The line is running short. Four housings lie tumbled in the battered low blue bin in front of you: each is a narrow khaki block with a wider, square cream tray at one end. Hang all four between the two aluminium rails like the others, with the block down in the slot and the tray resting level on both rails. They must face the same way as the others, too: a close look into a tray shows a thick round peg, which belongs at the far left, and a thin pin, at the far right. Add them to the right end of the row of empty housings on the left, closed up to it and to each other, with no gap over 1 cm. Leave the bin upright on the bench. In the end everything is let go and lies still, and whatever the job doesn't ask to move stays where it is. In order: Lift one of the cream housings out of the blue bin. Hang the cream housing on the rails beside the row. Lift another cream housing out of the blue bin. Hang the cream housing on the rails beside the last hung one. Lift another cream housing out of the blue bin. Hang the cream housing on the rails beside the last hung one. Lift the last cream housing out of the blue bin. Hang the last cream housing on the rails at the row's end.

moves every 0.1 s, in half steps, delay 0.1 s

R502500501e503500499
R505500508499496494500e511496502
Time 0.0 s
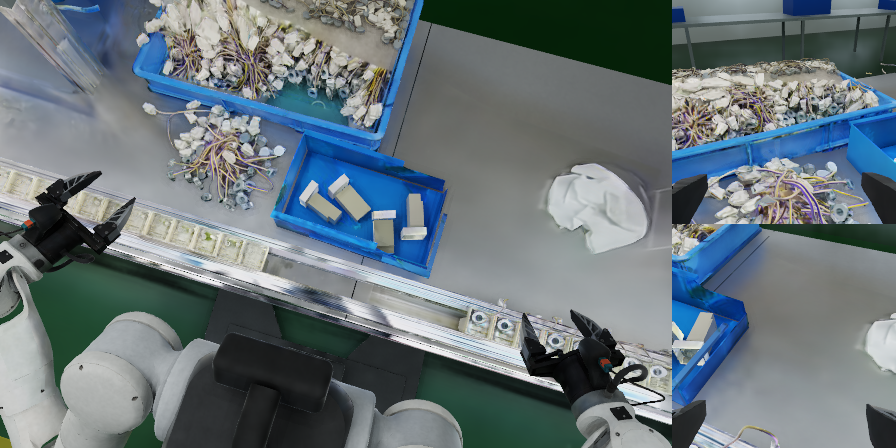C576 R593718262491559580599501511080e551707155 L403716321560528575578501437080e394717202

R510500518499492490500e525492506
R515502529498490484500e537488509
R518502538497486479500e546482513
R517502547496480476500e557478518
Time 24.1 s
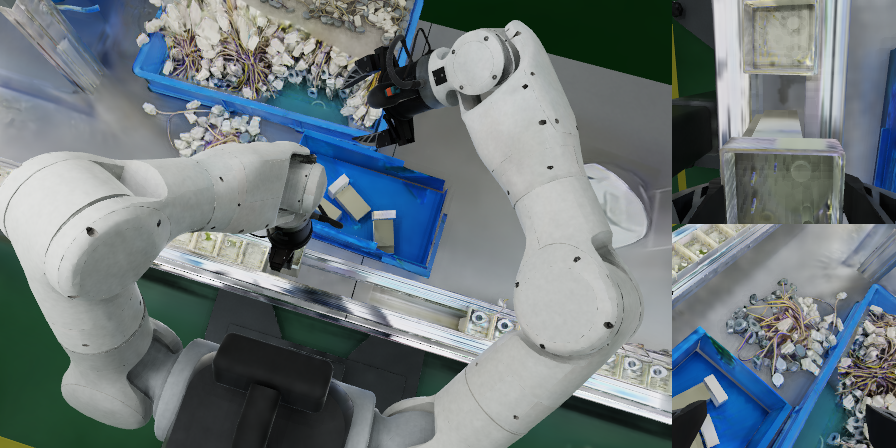C576 R508689343433574509473465590079e564632259 L481733293495598482528519594051e444610275

L496502488515502495490
L498504489514502497490
L496508488515500495490
L492512490511500498490
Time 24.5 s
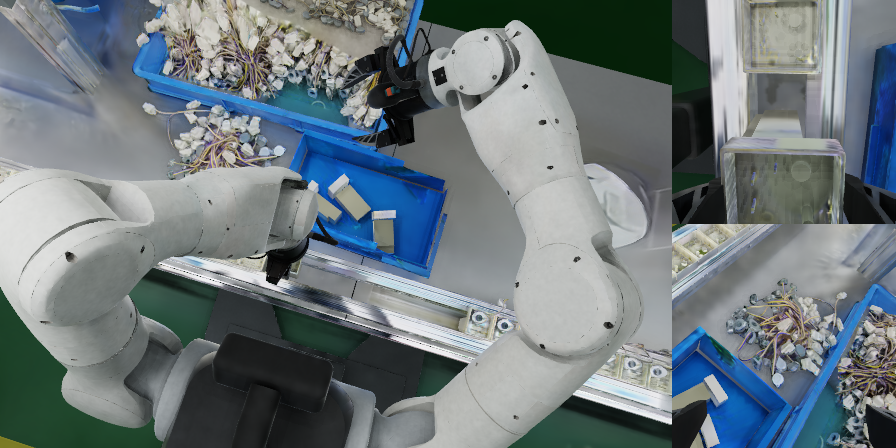C576 R508689343433574509473465590079e564632259 L480734291498600494529506596051e442607270

L491514496
L491516499503502499490
L487518499
L485518497503500499490
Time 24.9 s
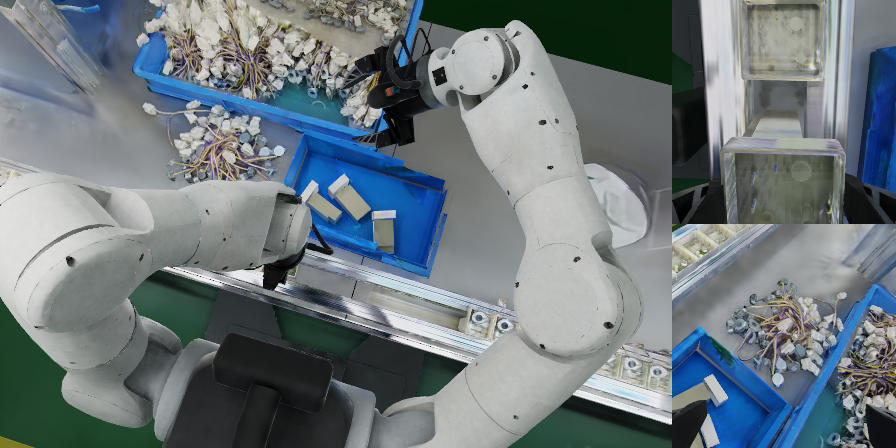C576 R508689343433574509473465590079e564632259 L479737290500600498529502596051e442607269

L488518500
L488518500
L490518501
L490518501
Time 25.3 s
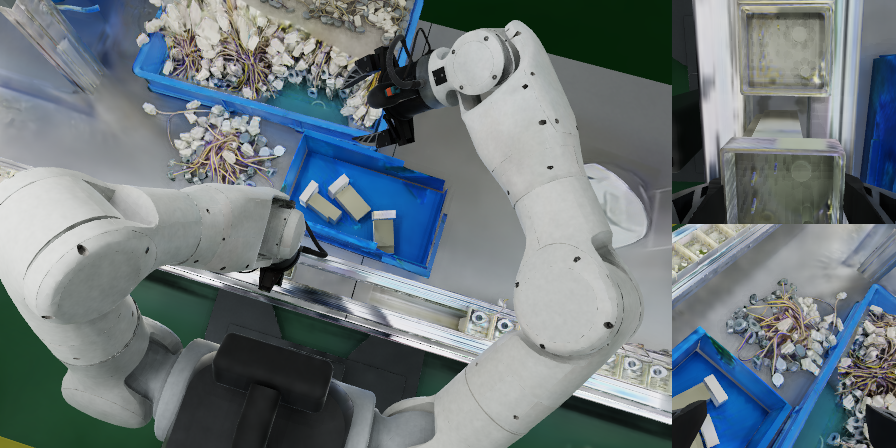C576 R508689343433574509473465590079e564632259 L477740290500600500529500596051e443607271

L490518501
L490516501
L493514500
L494512501
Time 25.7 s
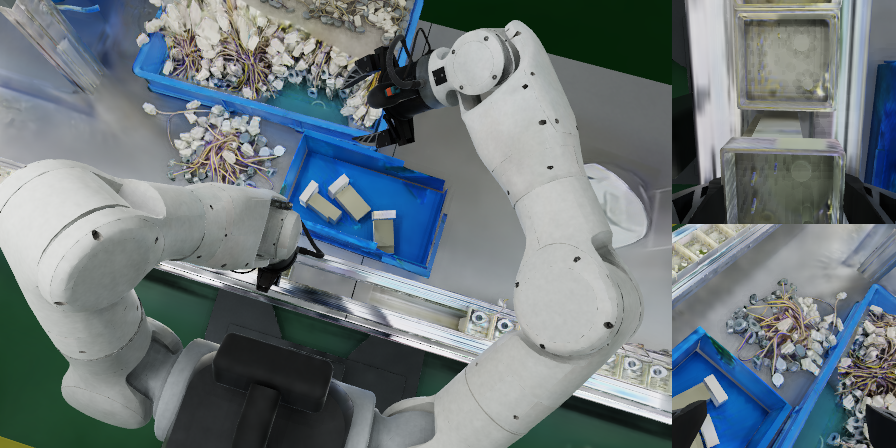C576 R508689343433574509473465590079e564632259 L476743290500600500529500596051e444609273

L494512501
L494512501
L497510501
L497510501
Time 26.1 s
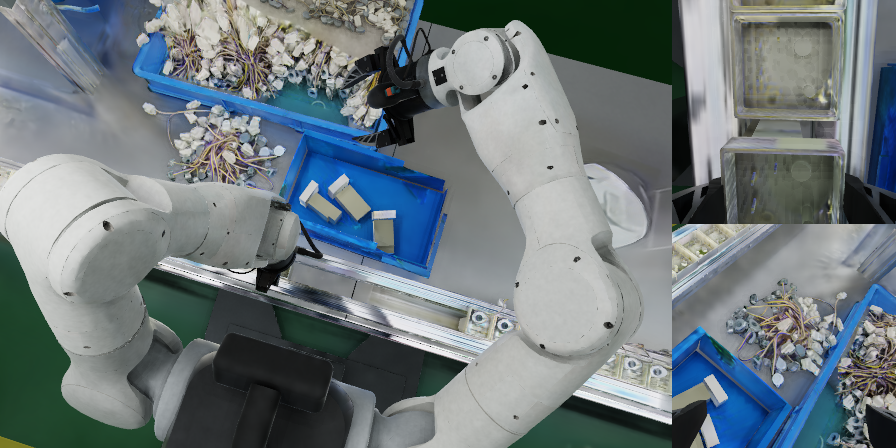C576 R508689343433574509473465590079e564632259 L475746291500600500529500596051e445610275

L497510501
L497510501
L497508501
L497506501
